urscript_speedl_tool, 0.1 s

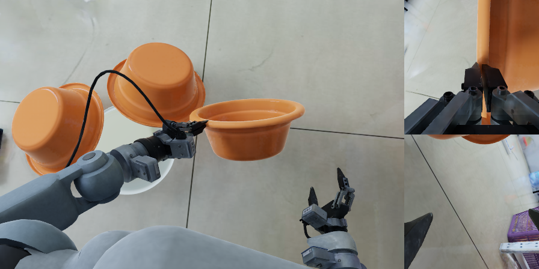R 312 988 134, 4 42 91, 44 -82 36, 101. L 9 900 256, 72 47 51, 19 58 -79, 3. Camera 1196, 0 97 24, 100 0 0

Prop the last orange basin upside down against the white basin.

speedl(in_tool([0.000, 0.000, 0.000, 0.00, 0.00, 0.00]), a=5) # right
rq_move(0) # right
speedl(in_tool([-0.012, 0.030, -0.097, -0.29, -0.22, -0.67]), a=5) # left
rq_move(255) # left
